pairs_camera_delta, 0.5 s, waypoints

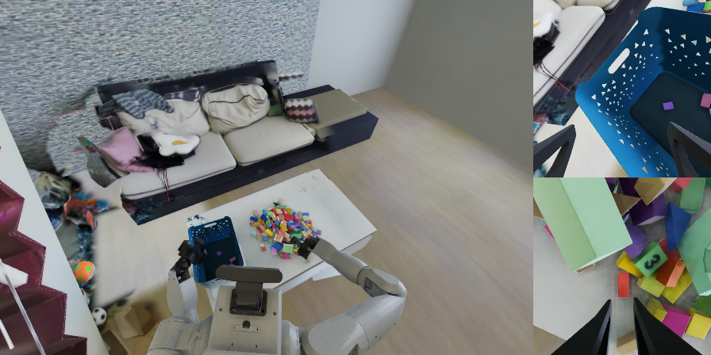R 216 484 1425, -25 52 82, 55 -62 56, 22. L -369 363 1172, 6 -20 98, 82 57 6, 89. Camera 1429, 2 -66 -75

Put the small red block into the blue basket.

R: position x=-8 y=+17 z=+25 rotation rx=+0.1 ry=-0.1 rz=+0.0 grip=+2 | L: rotation rx=+0.0 ry=-0.1 rz=+0.0 grip=-1
